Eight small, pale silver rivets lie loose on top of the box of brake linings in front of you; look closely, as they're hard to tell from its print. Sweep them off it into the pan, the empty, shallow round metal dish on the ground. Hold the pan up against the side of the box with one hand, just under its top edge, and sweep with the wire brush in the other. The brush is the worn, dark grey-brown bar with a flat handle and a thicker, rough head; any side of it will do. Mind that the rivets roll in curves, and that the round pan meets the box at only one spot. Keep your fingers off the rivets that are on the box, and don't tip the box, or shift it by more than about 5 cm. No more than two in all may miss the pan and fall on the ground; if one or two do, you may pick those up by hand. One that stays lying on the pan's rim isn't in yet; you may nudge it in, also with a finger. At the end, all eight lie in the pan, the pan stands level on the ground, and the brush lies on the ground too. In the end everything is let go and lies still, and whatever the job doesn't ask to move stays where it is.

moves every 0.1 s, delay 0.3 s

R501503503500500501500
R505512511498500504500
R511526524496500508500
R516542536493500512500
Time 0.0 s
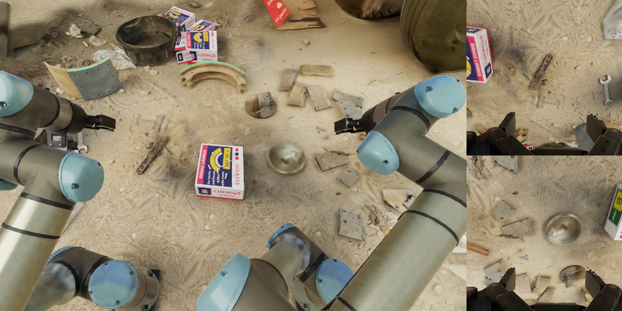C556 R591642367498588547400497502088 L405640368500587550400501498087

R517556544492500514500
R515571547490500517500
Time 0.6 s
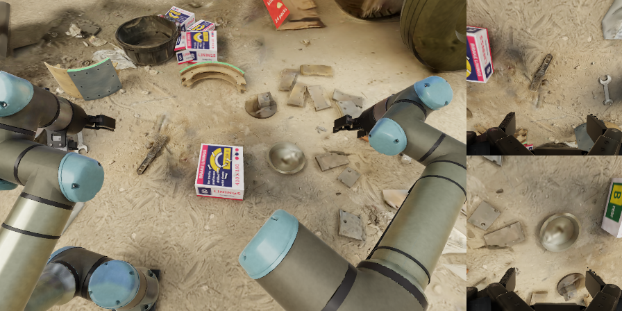C556 R599669386476591535404473504088 L405640368500587550400501498087

R488597525487501517500
R485589517488502516500
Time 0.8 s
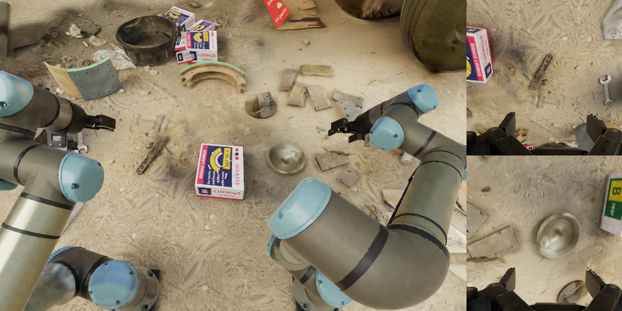C556 R599687394466589529408462507088 L405640368500587550400501498087

R484576510489502513500
R485559505492501510500
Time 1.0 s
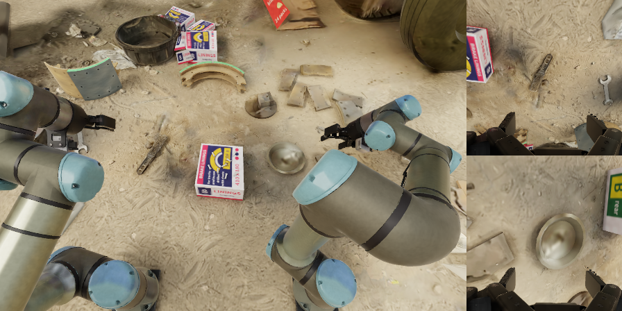C556 R598705399456587522413453511088 L405640368500587550400501498087

R489538502495501506500
R495517501498500503500
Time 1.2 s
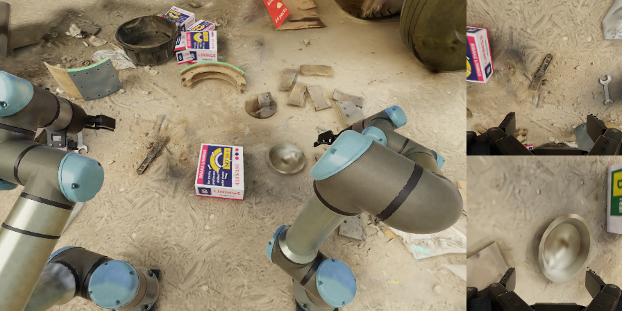C556 R595719401448584516417446516088 L405640368500587550400501498087

R499504500
hold
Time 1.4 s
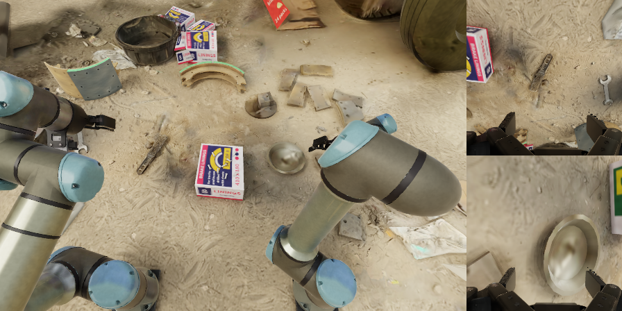C556 R593728402444582513420443518088 L405640368500587550400501498087

hold
hold
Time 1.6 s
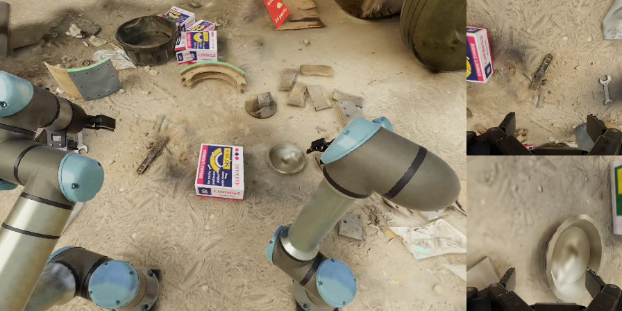C556 R592729402444582513420442518088 L405640368500587550400501498087

L501502504
L504507514497502501500
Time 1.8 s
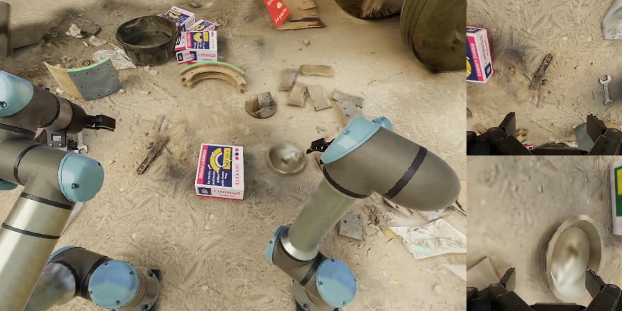C556 R592729402444582513420442518088 L405640368500587550400501498087

L508517530494504502500
L511528545491506504500
L513540557490507504500
L513553566488509504500
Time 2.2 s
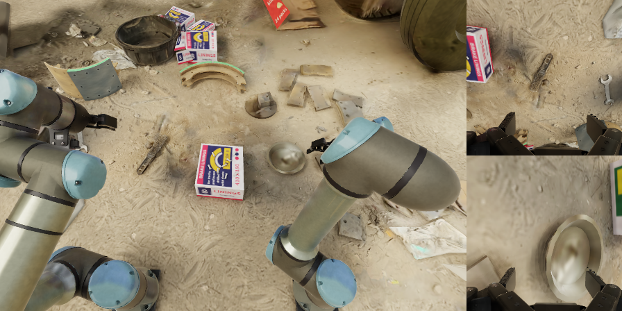C556 R592729402444582513420442518088 L407644374499589546400499501087

L513567571486510504500
L511580572485511504500
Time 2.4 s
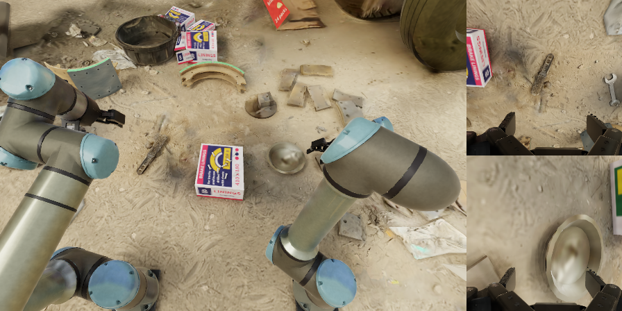C556 R592729402444582513420442518088 L410651384499592540400496506087

L509591569484511503500
L506600563484511502500
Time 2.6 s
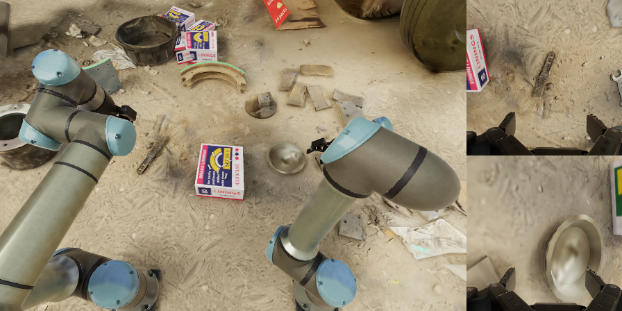C556 R592729402444582513420442518088 L413664397499595532401494513087

L504605554485510501500
L501604543486509500500
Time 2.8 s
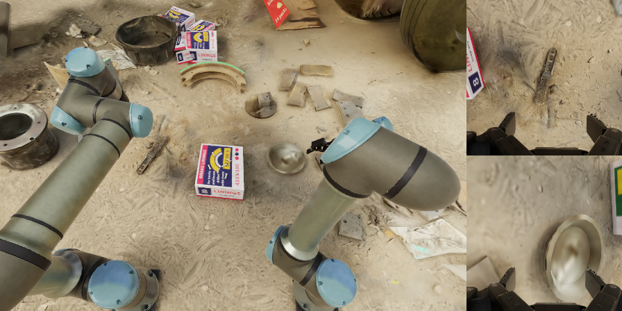C556 R592729402444582513420442518088 L414676406498597525402493519087

L499598532488508499500
L498585522490507499500
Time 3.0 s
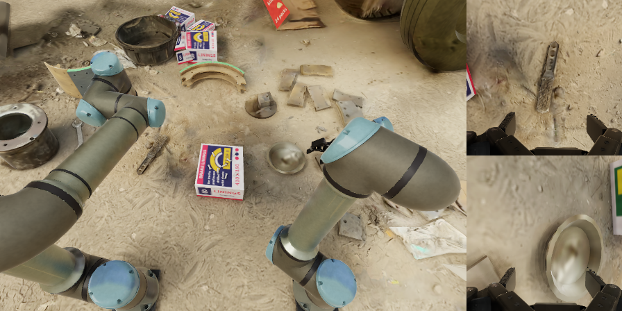C556 R592729402444582513420442518088 L416699418499599513404495527087

L498567514492506499500
L498542509495504500500
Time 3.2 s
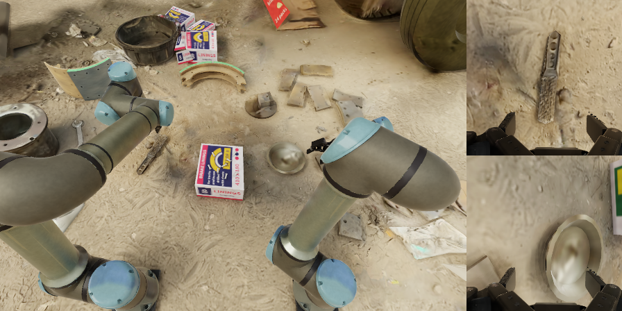C556 R592729402444582513420442518088 L416713423499600507405497531087

L498518504
L499505502
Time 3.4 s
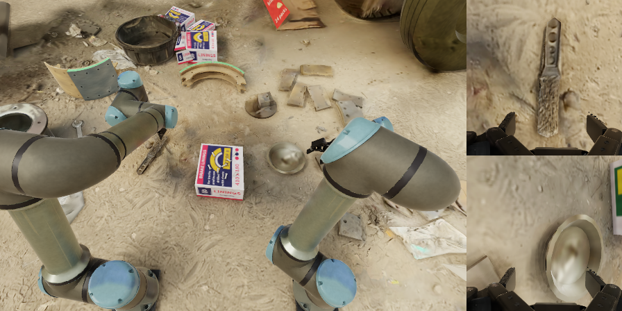C556 R592729402444582513420442518088 L415728426500600501407500535087

hold
hold
